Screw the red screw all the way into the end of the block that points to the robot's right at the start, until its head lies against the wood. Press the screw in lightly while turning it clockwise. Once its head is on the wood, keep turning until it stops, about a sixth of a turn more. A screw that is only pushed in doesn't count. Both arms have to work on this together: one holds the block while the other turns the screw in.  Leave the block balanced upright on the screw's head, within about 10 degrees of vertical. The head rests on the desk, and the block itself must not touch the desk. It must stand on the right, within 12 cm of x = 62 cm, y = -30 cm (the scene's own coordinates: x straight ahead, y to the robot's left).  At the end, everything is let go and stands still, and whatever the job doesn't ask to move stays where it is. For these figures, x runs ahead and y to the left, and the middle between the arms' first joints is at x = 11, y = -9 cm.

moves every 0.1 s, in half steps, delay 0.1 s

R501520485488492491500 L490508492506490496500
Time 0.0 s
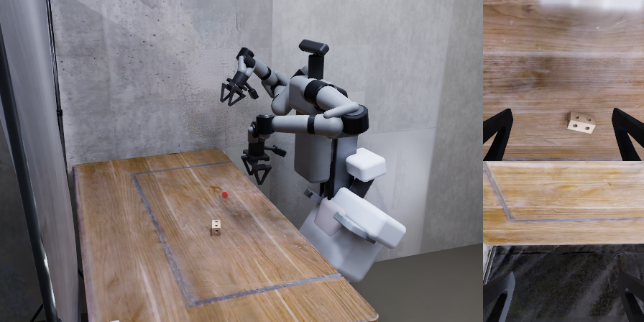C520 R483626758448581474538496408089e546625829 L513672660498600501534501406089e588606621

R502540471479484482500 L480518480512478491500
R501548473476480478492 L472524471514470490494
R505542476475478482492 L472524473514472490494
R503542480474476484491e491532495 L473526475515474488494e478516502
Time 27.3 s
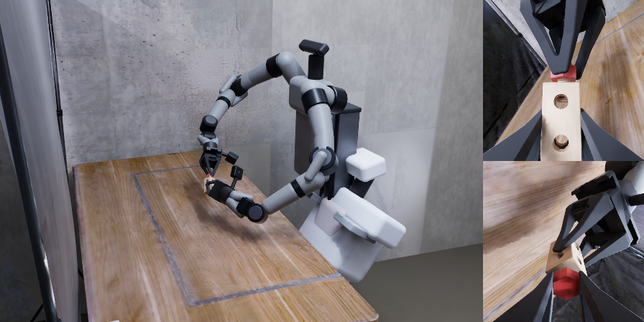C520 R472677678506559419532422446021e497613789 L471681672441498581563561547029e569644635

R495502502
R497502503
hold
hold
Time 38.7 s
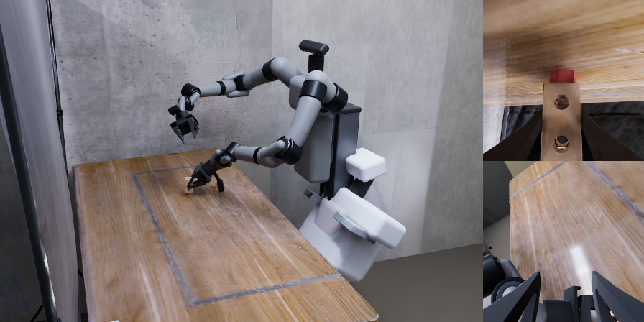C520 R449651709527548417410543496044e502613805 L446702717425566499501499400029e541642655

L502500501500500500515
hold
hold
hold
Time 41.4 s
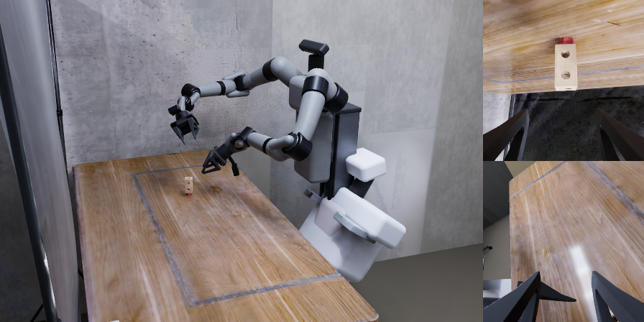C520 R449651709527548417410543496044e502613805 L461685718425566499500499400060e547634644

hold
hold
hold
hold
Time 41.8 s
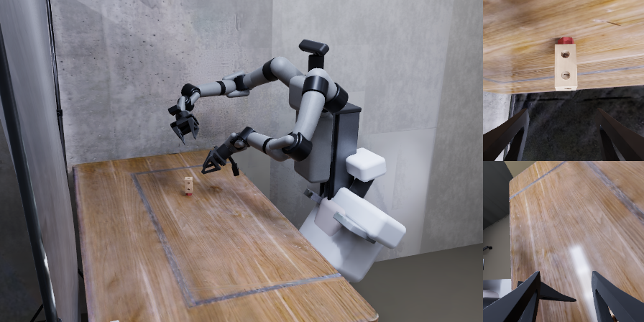C520 R449651709527548417410543496044e502613805 L461685718425566499500499400060e547634644

done
